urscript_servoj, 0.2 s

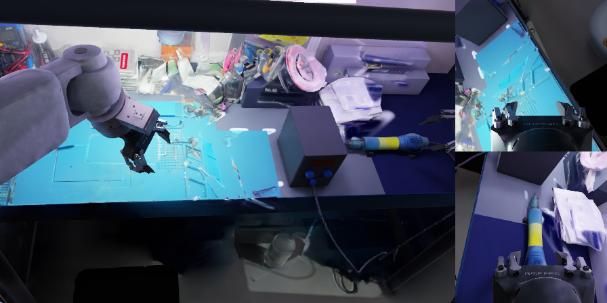R joints 26 31 -94 49 38 36 -51, 597 -480 95, 37 48 -79, 90 1 43, 61. L joints -26 -29 75 -96 -14 0 56, 519 185 129, 18 -40 -90, -81 46 -37, 70. Camera -4 212 864, 58 -19 -80, -12 -98 14
servoj([0.4592, 0.5444, -1.6391, 0.8533, 0.6651, 0.6269, -0.8942]) # right
rq_move(101) # right
servoj([-0.4540, -0.5125, 1.3088, -1.6738, -0.2407, -0.0018, 0.9852]) # left
rq_move(80) # left

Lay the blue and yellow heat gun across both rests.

servoj([0.4969, 0.5142, -1.6196, 0.8784, 0.6604, 0.6187, -0.9312]) # right
rq_move(99) # right
rq_move(79) # left
